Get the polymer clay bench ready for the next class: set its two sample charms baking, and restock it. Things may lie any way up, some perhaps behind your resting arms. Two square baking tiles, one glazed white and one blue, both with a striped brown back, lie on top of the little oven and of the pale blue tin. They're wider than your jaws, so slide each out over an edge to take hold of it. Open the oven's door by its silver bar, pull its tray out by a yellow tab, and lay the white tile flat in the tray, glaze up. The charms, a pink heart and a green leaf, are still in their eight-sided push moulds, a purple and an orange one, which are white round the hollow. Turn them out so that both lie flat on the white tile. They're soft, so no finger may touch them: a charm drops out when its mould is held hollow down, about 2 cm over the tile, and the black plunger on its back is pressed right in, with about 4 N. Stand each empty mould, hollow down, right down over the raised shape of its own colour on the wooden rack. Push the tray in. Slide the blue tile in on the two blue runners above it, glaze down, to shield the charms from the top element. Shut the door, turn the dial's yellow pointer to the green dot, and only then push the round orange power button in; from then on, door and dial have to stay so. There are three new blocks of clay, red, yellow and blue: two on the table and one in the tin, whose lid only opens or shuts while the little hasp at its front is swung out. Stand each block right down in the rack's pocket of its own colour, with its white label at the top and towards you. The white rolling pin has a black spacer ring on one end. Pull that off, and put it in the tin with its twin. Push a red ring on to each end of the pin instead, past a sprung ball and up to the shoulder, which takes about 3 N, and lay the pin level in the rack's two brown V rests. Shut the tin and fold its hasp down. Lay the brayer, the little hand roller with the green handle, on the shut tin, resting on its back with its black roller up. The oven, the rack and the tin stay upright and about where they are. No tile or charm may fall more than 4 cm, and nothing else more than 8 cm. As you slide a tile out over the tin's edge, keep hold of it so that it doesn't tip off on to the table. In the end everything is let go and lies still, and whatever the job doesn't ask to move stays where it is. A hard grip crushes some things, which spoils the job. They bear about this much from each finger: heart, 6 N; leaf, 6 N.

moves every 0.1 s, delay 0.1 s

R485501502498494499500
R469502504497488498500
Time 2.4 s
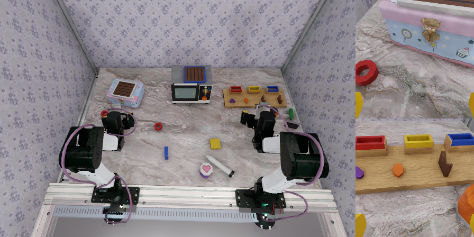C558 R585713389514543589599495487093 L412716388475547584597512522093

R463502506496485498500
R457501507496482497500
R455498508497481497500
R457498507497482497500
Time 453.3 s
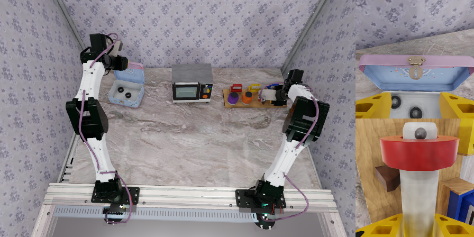C558 R613721417499587549500451587024 L418674438513571570597504477042

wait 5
R501501500499500499514
hold
R500500500499500500515
R499499500499500500506
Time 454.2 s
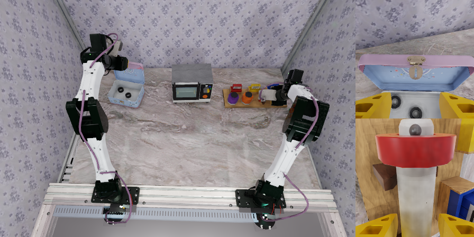C558 R614722417501587550499450587039 L418674438513571569597504477042

R499488494501500500500
R499477488502501499500
R499460481505501498500
R500439477509502497500
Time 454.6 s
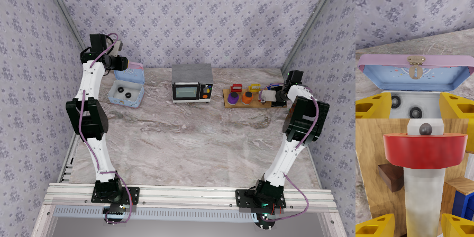C558 R614721414501587549500451587042 L418674438513571569597504477042

R500439484510501497500
R500454490507501498500
R497478493
R496491493
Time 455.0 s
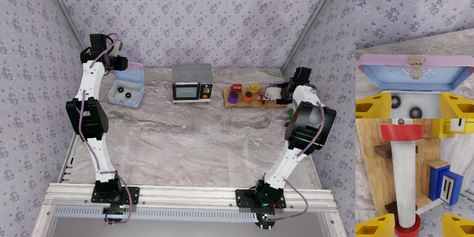C558 R615709413504583556499444583042 L418674438513571569597504477042

R496492493
R496492493
R496492493
R496491494
R497491496
R498494498
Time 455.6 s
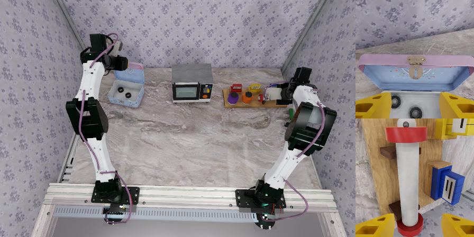C558 R614707411504583556499444583042 L418674438513571569597504477042

R498498499
R498502500
R499502500
hold
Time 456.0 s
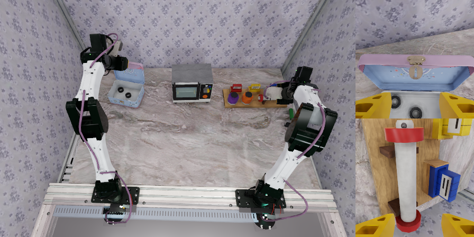C558 R614707411504583556499444583042 L418674438513571569597504477041

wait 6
L502508506499501500500
L503514512
L503514513
L502507514501501500500
L503494515504501501500
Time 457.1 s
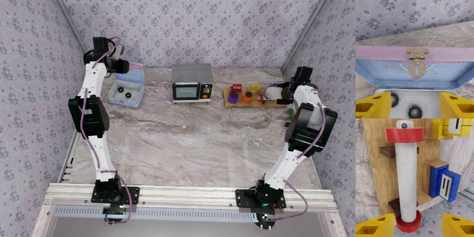C558 R614707411504583556499444583042 L418684440514575564597502477041

L504488516505501501500
L505488515505501501500
L505490511504501501500
L505492510503501500500
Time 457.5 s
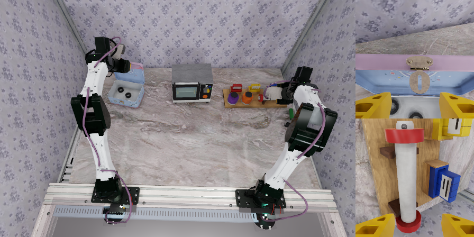C558 R614707411504583556499444583042 L419684443514574565597503476041

L504492511503501500500
L504492511504501501500
L505494509503501501500
L505492507503501500500
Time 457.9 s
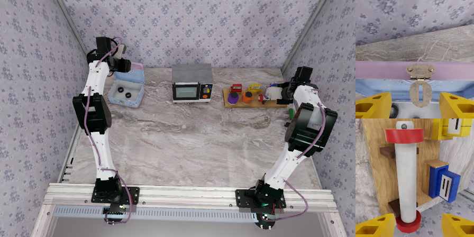C558 R614707411504583556499444583042 L419686445514574565597503476041

L504490507503501500500
L503488506504501500500
L503487505504501501500
L503487504503501501500
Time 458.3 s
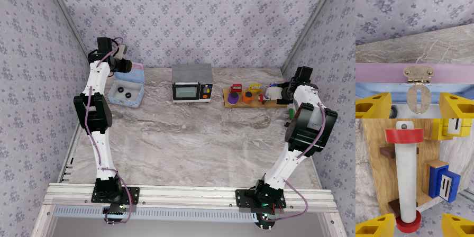C558 R614707411504583556499444583042 L419686446514574565597502476041

L503487504503500501500
L503488504503500500500
L502495501
hold
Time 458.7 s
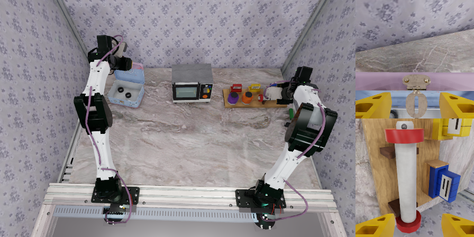C558 R614707411504583556499444583042 L420683447515572567597503475041

hold
L499499500500500500480
L499500500500500500480
L499499499500500500476
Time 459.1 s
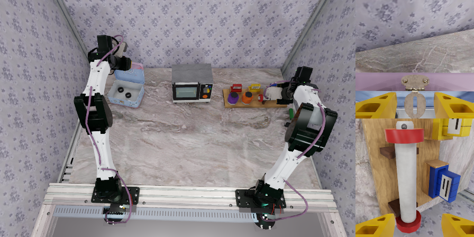C558 R614707411504583556499444583042 L420683447515572568597503475020

L499500499500500500486
L499498501501500500491
L499496503502500500492
L500497502503501500492
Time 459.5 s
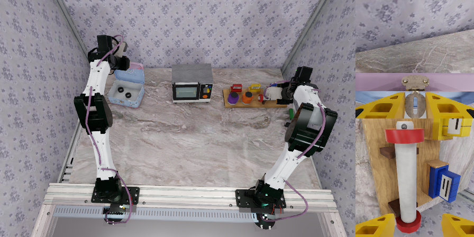C558 R614707411504583556499444583042 L420683447515572568597503475017

L502499501504501499490
L500498495506501499490
L497496488507501498490
L495495478506501498490
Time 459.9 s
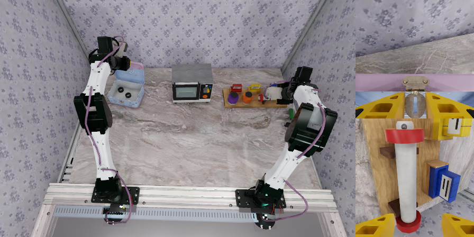C558 R614707411504583556499444583042 L421683446517568571597503474017

L496495475506501498490
L493496474507501498490
L491497474508500498490
L490498473508500498490
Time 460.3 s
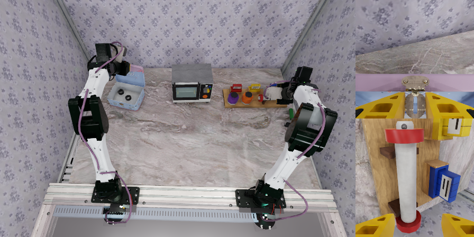C558 R614707411504583556499444583042 L421683440519564575596504473017

L490500473508499498490
L490502473507499498490
L490504472507499498490
L490507472506499498490
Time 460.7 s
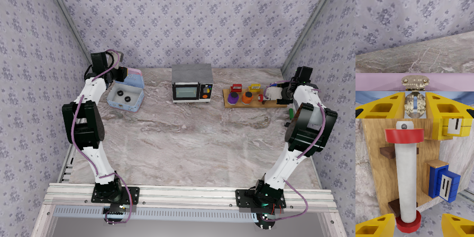C558 R614707411504583556499444583042 L419683433520556580596504473017

L491509472506499498490
L491513474506499498490
L491516475505499498490
L492518476505499498490
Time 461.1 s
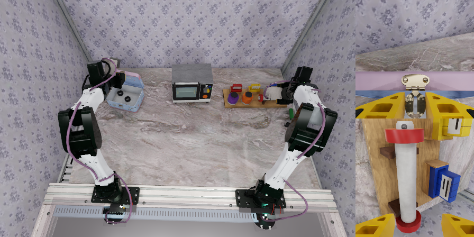C558 R614707411504583556499444583042 L417684426522549585596504473017

L492521476504499498490
L492524476503498499490
L493526477502498499490
L493529478501498499490
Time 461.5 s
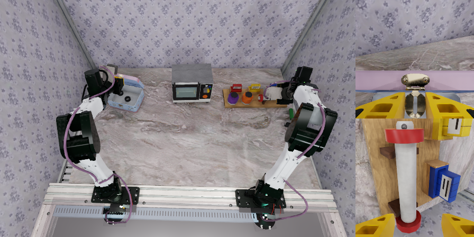C558 R614707411504583556499444583042 L416686421523541588596504473017

L493529478501498499490
L493524480503498499490
L494515484506499498490
L495509487509499498490
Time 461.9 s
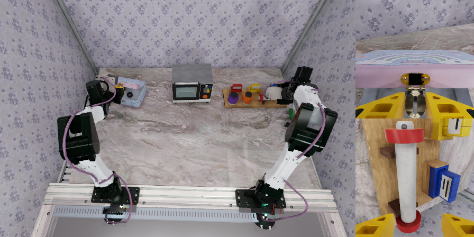C558 R614707411504583556499444583042 L414697415522543588597503475017

L495507489510500498490
L495508490509499498490
L495509490509499498490
L495509490509499498490
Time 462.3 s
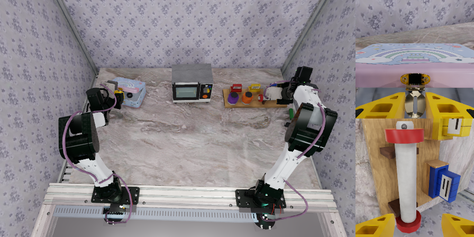C558 R614707411504583556499444583042 L414701412522537590597503475017

L495510490508499498490
L495509491508499498490
L495508492509499498490
L495508492509499498490
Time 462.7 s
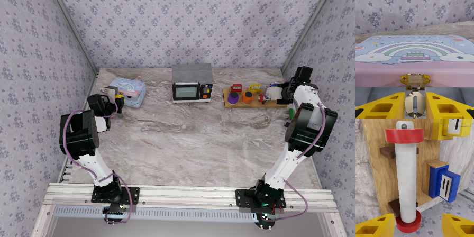C558 R614707411504583556499444583042 L413706410523533592597503475017

L495508491509499498490
L495507492509499498490
L496506492509499498490
L496502493508499498490
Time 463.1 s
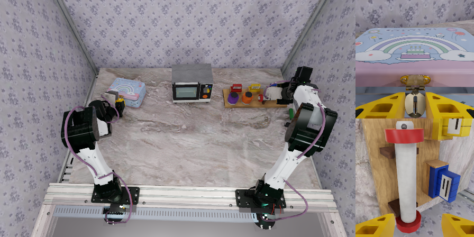C558 R614707411504583556499444583042 L413712409523528593597503475017

L496501493506498498490
L495500493505498499490
L495503493504498499490
L495505492503498500490
